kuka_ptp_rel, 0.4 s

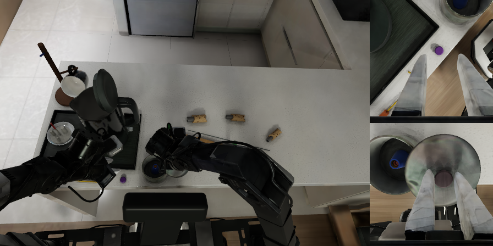R joints 54 122 -79 36 -14 52, 264 -47 112, 30 2 -95, 2 -100 -1, 22. L joints -36 90 -39 7 -7 13, 230 151 165, 34 -39 -86, -76 -65 0, 33. Camera -5 -3 871, 48 -9 -87, -2 -100 9

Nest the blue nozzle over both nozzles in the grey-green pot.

R: PTP_REL {A1 1.65, A2 2.63, A3 -4.72, A4 2.46, A5 -0.31, A6 1.64}
R: GRIP(9.3)
L: PTP_REL {A1 4.73, A2 -5.76, A3 4.72, A4 -2.41, A5 -3.62, A6 3.55}
L: GRIP(33.5)
